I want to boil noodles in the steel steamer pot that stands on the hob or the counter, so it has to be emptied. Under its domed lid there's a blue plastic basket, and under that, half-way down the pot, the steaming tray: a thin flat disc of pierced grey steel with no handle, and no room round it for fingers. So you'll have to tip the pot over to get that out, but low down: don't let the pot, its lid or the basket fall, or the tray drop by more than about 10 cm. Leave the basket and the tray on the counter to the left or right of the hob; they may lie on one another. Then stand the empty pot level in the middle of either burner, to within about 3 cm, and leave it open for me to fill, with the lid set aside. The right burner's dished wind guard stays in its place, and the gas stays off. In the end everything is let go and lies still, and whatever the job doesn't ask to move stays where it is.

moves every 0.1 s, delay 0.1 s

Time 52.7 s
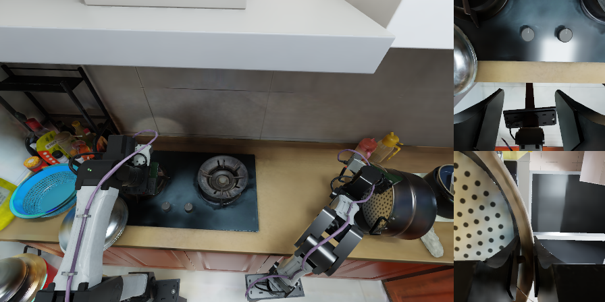C550 R659643346591498541497400501015 L435646336502587549600501495061

R466499506497503482490
R463497510497501483490
R462496511497500484490
R463498511497499486490
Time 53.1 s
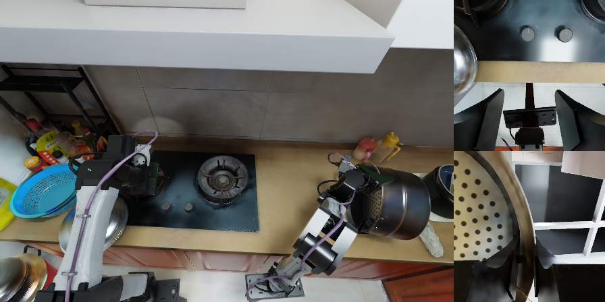C550 R649643348591487539485401502015 L435646336502587549600501495061

R463501512497497488490
R473501508497498491490
R482501505497499493490
R490501501497500494490
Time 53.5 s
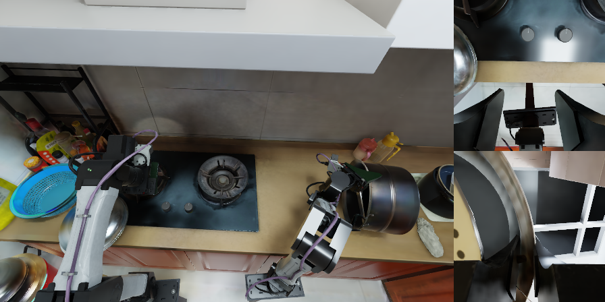C550 R642643351589482542480402502015 L435646336502587549600500495061

R492501499498501495490
R492501499498501495490
R493501499498501495490
R494501500497501495490
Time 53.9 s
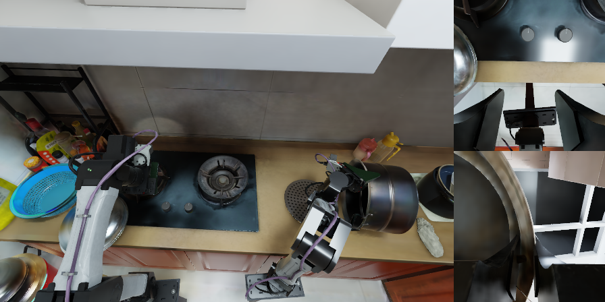C550 R641643351589481542478402502015 L435646336502587549600500495061

R496500500497501496490
R499500500497501497490
R501500499498502498490
R502500499498502498490
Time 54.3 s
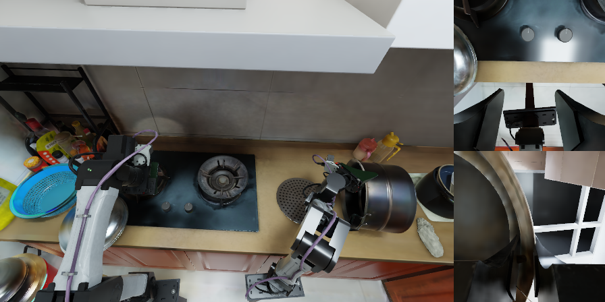C550 R640643352588480543476403502015 L435646336502587549600500495061

R502500498
R503500498
R503500497
R502500498
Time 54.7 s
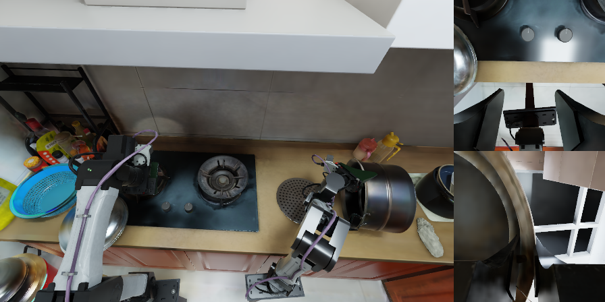C550 R639643352588479542475403504015 L435646336502587549600500495061

hold
hold
R510511501499499509490
R518523503498498518490
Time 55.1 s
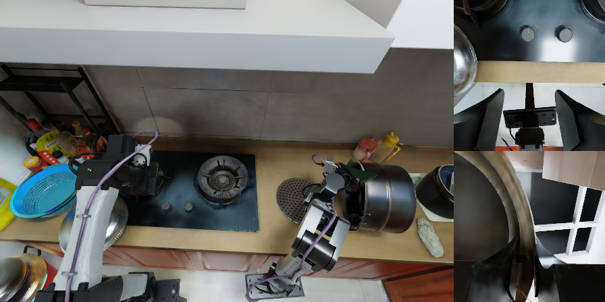C550 R640643352589479542475403504015 L435646336502587549600500495061

R526523502499497523490
R530523500500497527490
R529524500500496528490
R527524500500496528490
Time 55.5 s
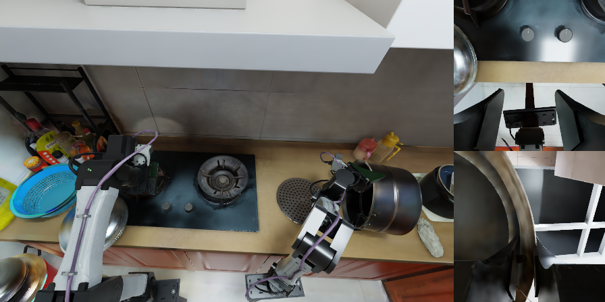C550 R650643349592491539490401502015 L435646336502587549600500495061

R524522501501496527490
R522520501502496526490
R518514501502497521490
R516507501504498516490
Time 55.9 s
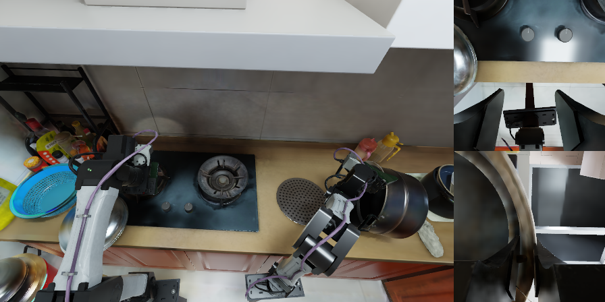C550 R658644349591505542504400503015 L435646336502587549600500495061

R511509499505500514490
R508510497506501512490
R505511496506502511490
R503511496506502510490
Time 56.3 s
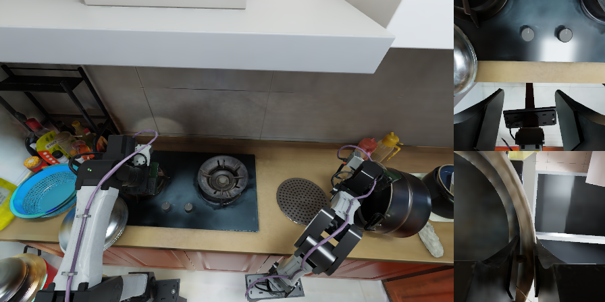C550 R659643349590507543506400504015 L435646336502587549600500495061

R503511496506502510490
R503511495506503510490
R503511495505503510490
R502511496504502509490
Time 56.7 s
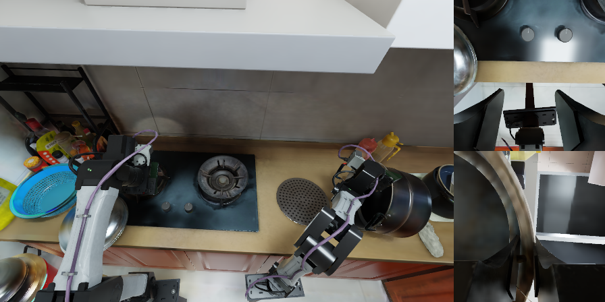C550 R660643349590509543509400501015 L435646336502587549600500495061

R500511497503502507490
R499511497502502506490
R499511497501502504490
R499511497500501504490
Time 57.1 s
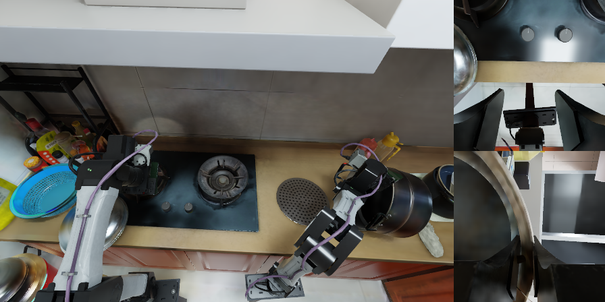C550 R660643349590510543512401497014 L435646336502587549600500495061

R499511497499501503490
R499510497499501503490
R499510498498501503527
R499510498498501502527
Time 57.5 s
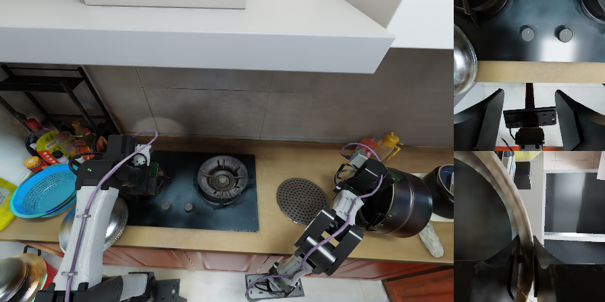C550 R660644349590511543514401496017 L435646336502587549600500495061

R499508498498501502522
hold
R499499502
R499498502
